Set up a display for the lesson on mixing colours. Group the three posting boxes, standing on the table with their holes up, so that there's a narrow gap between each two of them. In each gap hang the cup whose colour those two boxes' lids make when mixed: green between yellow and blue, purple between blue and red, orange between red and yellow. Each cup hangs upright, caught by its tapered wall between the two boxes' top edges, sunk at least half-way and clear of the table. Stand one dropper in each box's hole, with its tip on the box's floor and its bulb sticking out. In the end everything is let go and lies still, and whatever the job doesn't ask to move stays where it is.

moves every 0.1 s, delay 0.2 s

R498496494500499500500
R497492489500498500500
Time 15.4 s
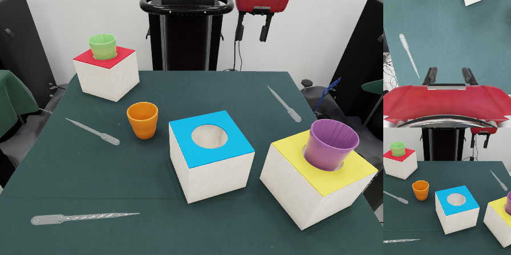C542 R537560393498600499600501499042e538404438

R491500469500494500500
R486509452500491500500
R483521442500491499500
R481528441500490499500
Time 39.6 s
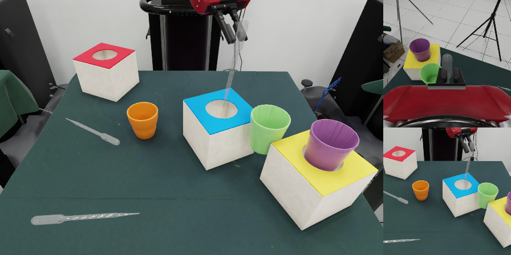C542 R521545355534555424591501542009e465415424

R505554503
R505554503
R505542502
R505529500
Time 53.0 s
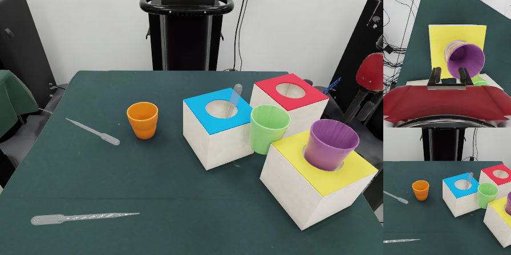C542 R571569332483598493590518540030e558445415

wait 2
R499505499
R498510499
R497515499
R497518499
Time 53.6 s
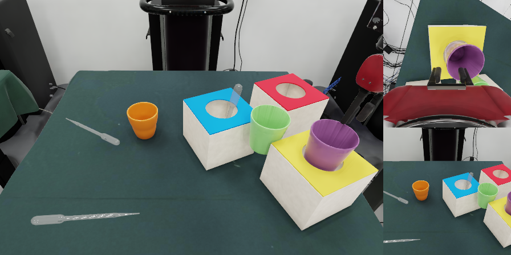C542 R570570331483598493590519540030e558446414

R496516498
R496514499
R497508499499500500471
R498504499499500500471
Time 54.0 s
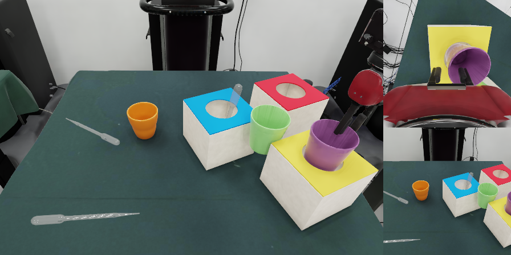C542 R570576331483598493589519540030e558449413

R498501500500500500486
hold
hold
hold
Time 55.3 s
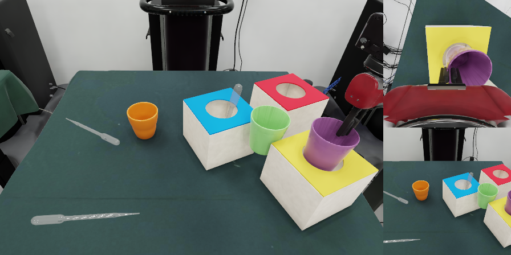C542 R569576331482598492589519541003e558449413

R498458502500497500499
R486460519500481499499
R475466534499467498499
R463475547501462499499
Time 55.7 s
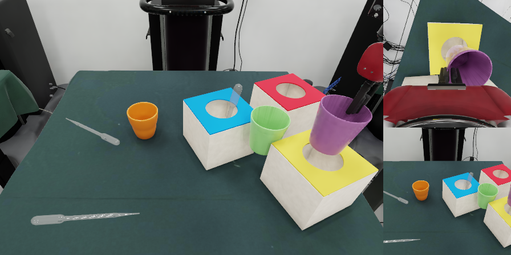C542 R569564333484598492586518548003e555439417

R461480548501460499499
R460487549501460499499
R458492550502460499499
R457499549502460499499
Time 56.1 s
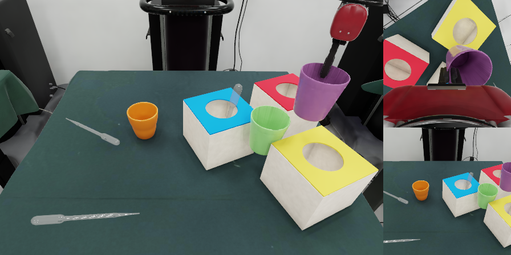C542 R558556352493599485542516589003e540417425

R456505548502460500499
R459518544502465500499
R464528538502470500499
R476528524502483500499
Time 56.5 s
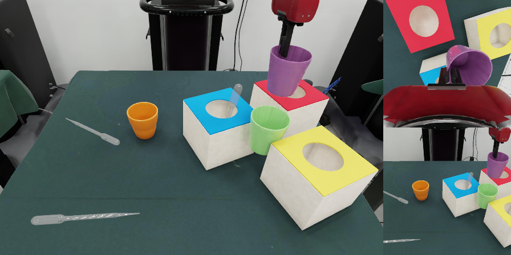C542 R547557370501599486486514598003e520407428

R489523510501495499499
R499512502
R500505500
hold
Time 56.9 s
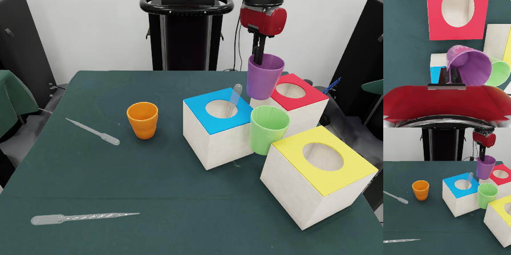C542 R537567380505599489459512590003e506409423

R500500498
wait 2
R500508499
R500515499
R501525502
R502530502
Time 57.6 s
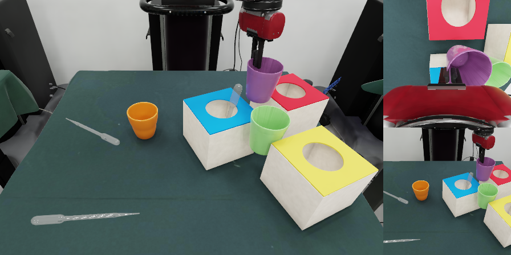C542 R537570380505599488459513590003e506411421

R502525503
R502517502
R502512501
R502510501
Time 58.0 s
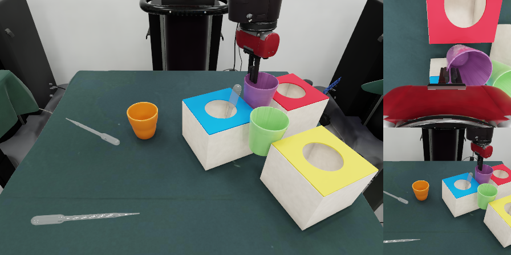C542 R537578380505599488459513590003e507417416

R501506501
R501502500
hold
hold
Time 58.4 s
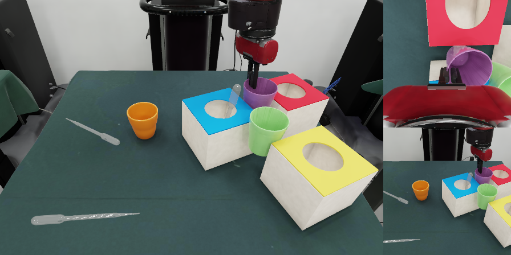C542 R537582380505599489459513590003e508420414

R501500500500500500515
R501500500500500500515
R501500500500500500510
hold
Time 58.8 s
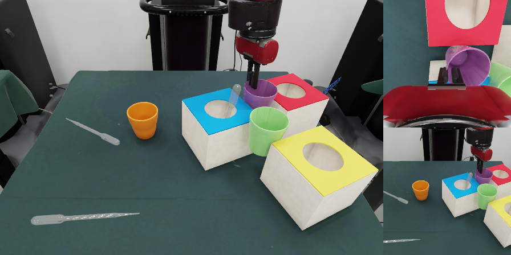C542 R537582380505599488459513590011e508420414

hold
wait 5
R500492500
R500483500
R498471499500502500500
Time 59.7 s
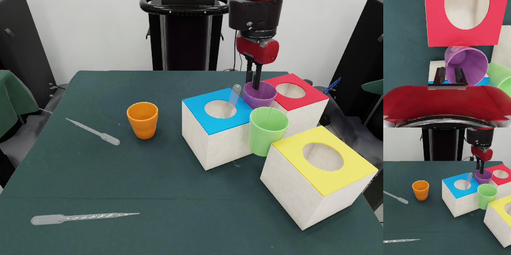C542 R538582380505599489459513590016e508419414

R495463499500503500500
R476472496500517500512
R459485494500530500513
R444500495500538501507
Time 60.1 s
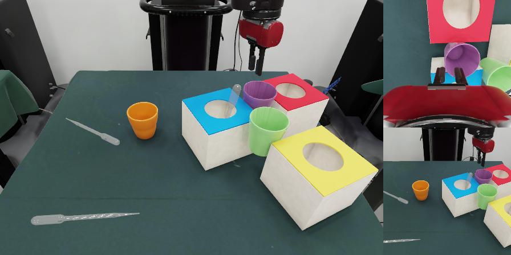C542 R537571380505599489465512593019e507413420

R439508495500543501500
R437515496501544501500
R440519496501544501500
R440524497501543500500
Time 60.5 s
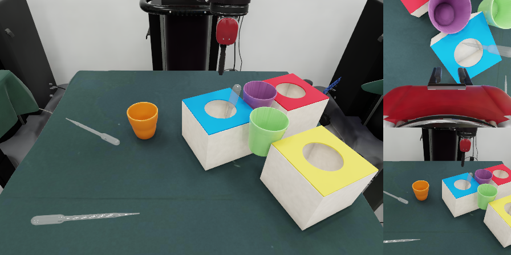C542 R515571378498599488521512597028e506412422

R441527497501542500500
R444533498501540500500
R447538498501536501500
R466533501501522500500
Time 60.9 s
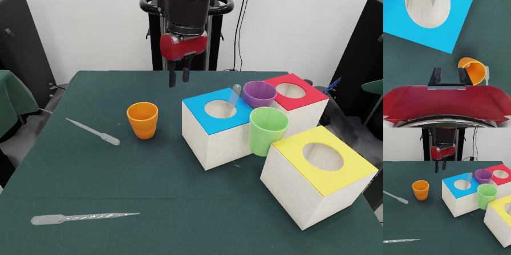C542 R493580376492599492575512565028e503419415

R483526502501510500500
R494514502501504500500
R498505500
hold
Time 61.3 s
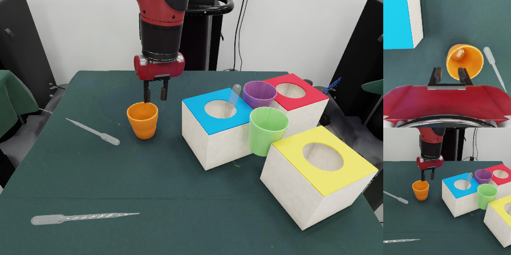C542 R481591375489599495590512542028e499429408

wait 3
R499505500
R499510500
R499515500
R498517500
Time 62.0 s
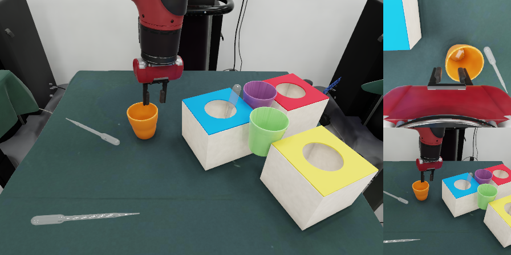C542 R480593375489599495590512541028e498431406

R498516501
R499514501
R499508501500500500472
R499503501500500500472
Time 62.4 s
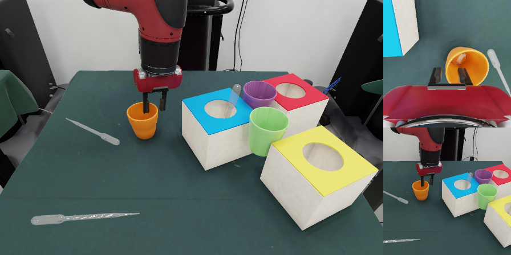C542 R480599375489599495590512541028e497436404

R499501501500500500487
hold
hold
hold
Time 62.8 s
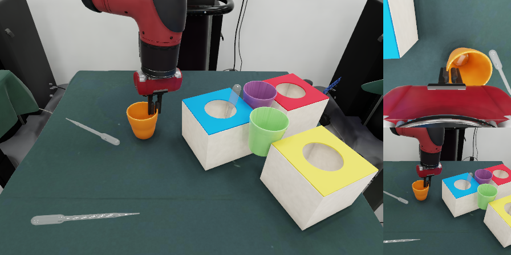C542 R480600375489599495591512541004e497437403

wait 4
R501491500
R501482500
R500460499
R500443498
R504438497
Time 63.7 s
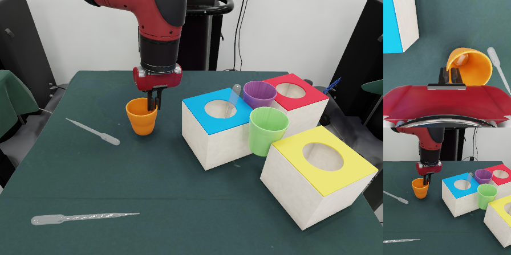C542 R480596376489599496590511541004e498433406

R509442499
R532451507
R552457513
R567467515
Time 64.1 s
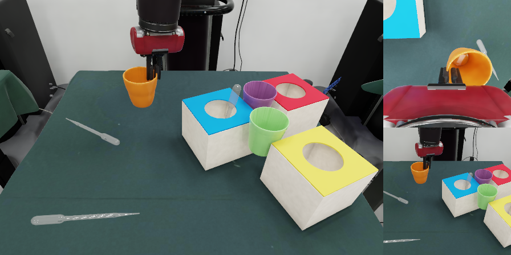C542 R482574377489599496591511540004e503417417

R571472513
R575478507
R577481502
R579486494499497500498
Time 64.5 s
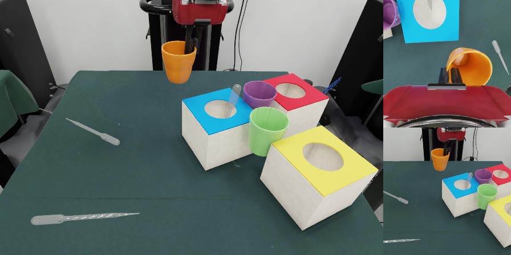C542 R506562382489599496592511539004e522407429

R579489488499497500498
R578494481500497500498
R576499476500497500498
R572505469499497500498
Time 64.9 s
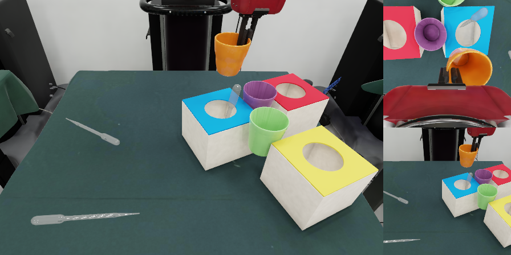C542 R533557379489599496592512539004e541407436

R569510466500497500498
R561521466
R553530467
R533531481
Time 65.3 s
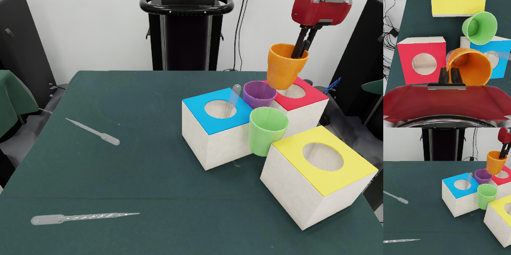C542 R558559366489599495591512540004e555417434

R517527493
R506515499
R503505500
R503500500
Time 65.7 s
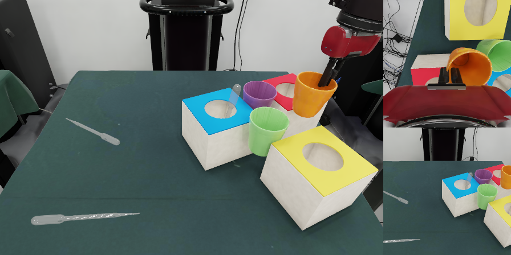C542 R569569359489599496591512541004e562428427

R502499500
R502499500
R502499500
R502499500
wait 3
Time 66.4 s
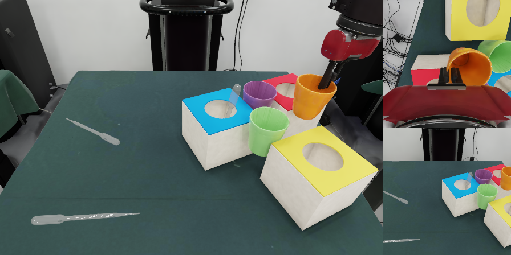C542 R570570359489599496590512541004e562430426

hold
R501507499
R501515499
R500526501
R500532502
R500526503
R499518502
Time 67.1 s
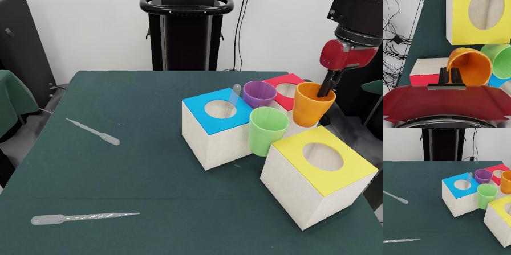C542 R570576358489599495591512541004e563433425

R499512501
R499511500
R499508501
R499504501
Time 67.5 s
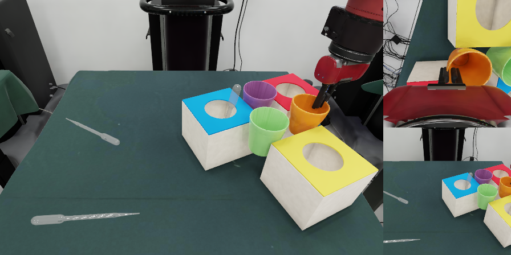C542 R570582358489599495590512541004e563437422

hold
hold
R500501500500500500514
R500501500500500500514
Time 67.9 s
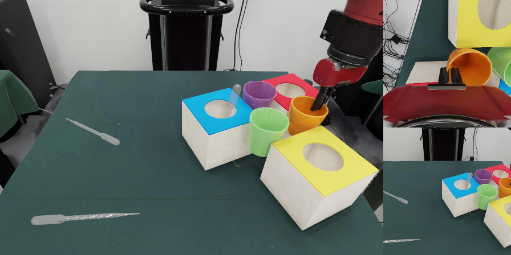C542 R570583358489599495590512541004e563438421

R500501500500500500510
hold
hold
hold
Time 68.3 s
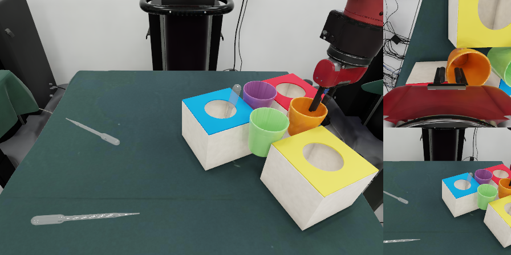C542 R571583358489599495590512541016e563438422

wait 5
R499492500
R500484500
R498469501
R497458501
R480462509502498500516
R462471517504495501516
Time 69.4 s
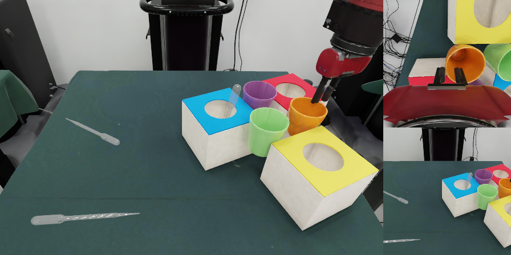C542 R570576359489599496590512542016e562434424

R443485524507494502509
R436493524508494503500
R431500522509494503500
R431505520509494503500
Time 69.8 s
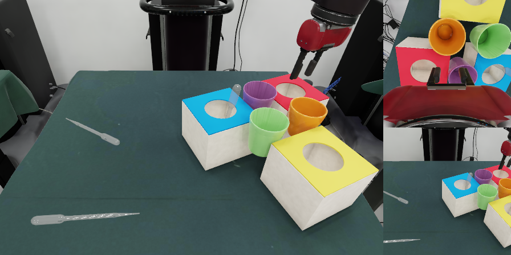C542 R555567366487599501585510551032e554423427

R429508516508495504500
R429510514508494504500
R429513510508494504500
R428516508508494505500
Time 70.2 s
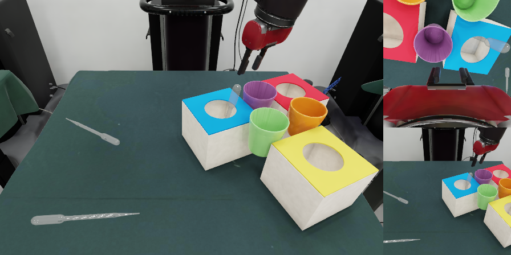C542 R530569374482598511578508562032e541421422

R429518504508494505500
R430519500508494505500
R431522496507495505500
R432524493507495506500
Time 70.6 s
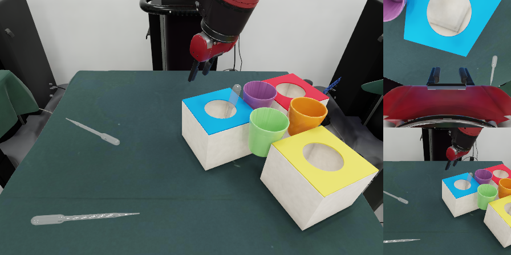C542 R503575376474594519569505572032e529426414

R433526491507494506500
R435528488507494506500
R438531486506495506500
R440534484505495505500
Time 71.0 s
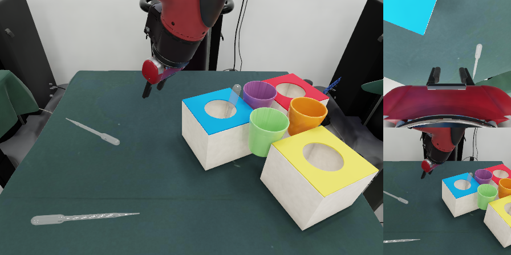C542 R477584373464590525561503579032e518438405

R448538486505495504500
R455541487504496504500
R473535494503498503500
R487527499
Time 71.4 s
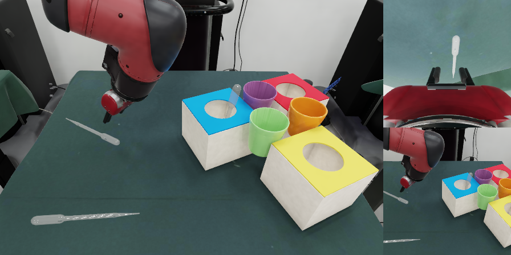C542 R455597366455585527554501584032e509454397

R496513501
R498504501
hold
hold
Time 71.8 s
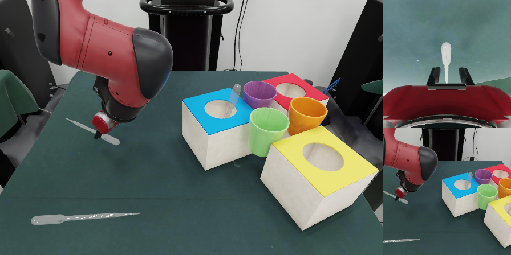C542 R450606365453584528553500585032e505464394

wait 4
R500507501
R500515501
R500520502
R500521501
R500513500500500500479
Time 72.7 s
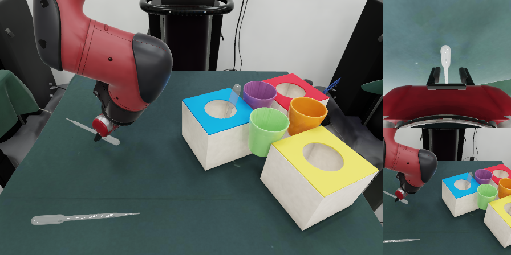C542 R449609365453584529553500585032e505466393

R501506500500500500479
R501501500500500500489
hold
hold
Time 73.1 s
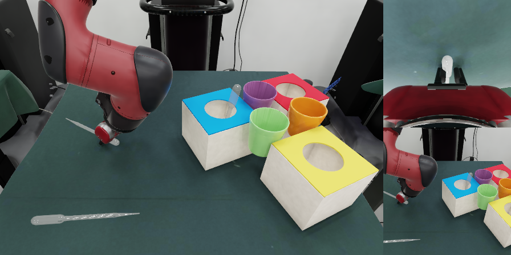C542 R449613365453584529553500585013e504470393

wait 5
R500492499500500500495
R501483499500500500495
R507463492498502497495
R514447485497503495495
R522439474494506492495
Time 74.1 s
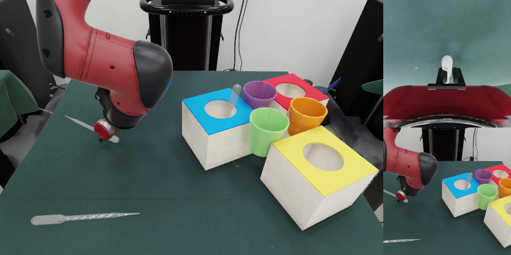C542 R450609365454584529553500585009e504466394

R528440468492508490495
R533444465490510488508
R536447465489510488500
R539450466489511487500
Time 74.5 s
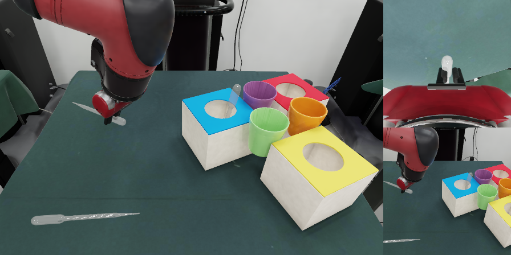C542 R461588355467591526561500580009e504449398

R542452466488511487500
R545455467487511487500
R548457469486512488500
R551459472485512488500
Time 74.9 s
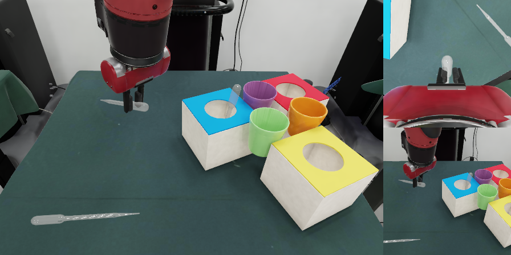C542 R478569341488598513572500569009e502435404

R553460474484511488500
R556461478484512488500
R558463481483512489500
R561466485483511490500
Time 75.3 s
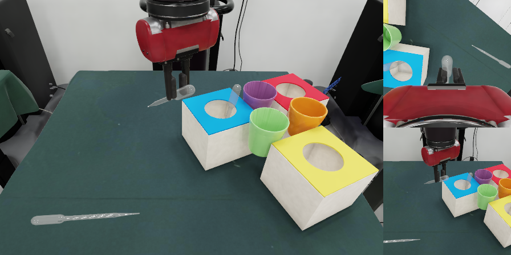C542 R499554328505599491584501554009e503424411

R565468488483511490500
R569472492482511491500
R571476496481511493500
R575484501481511494500
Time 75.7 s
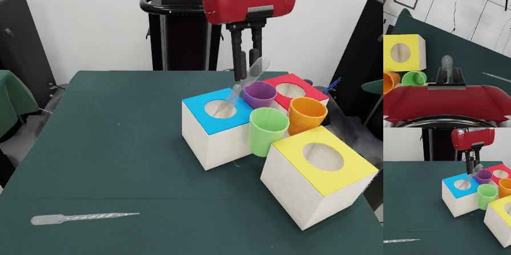C542 R522541320514592462593500536009e509414420

R579490504481510495500
R572508509484508497500
R567523511486506498500
R545532512493503499500
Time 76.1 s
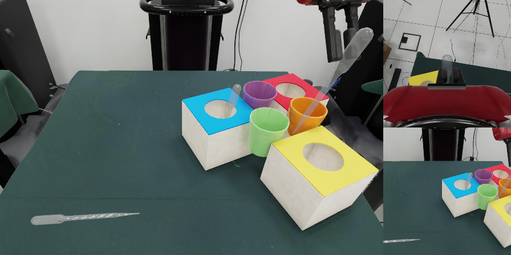C542 R548533316512574434599500517009e526411426

R526533512
R506518505
R499506501
R498499499
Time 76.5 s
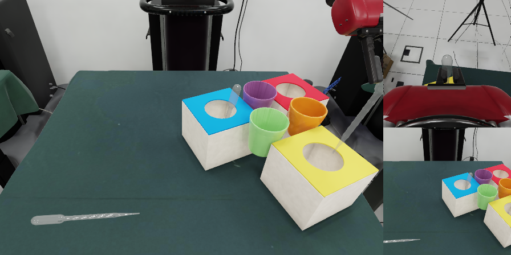C542 R563543319510568427599500513009e542417426

R499499499
R499499499
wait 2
R500509499
R500519499
R500537502
R500549503
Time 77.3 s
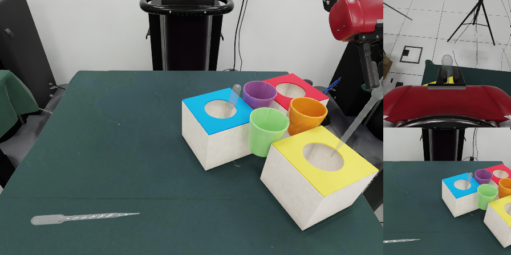C542 R562545318509567427599500512009e542419424

R499556503
R499556503
R499543501
R500531501
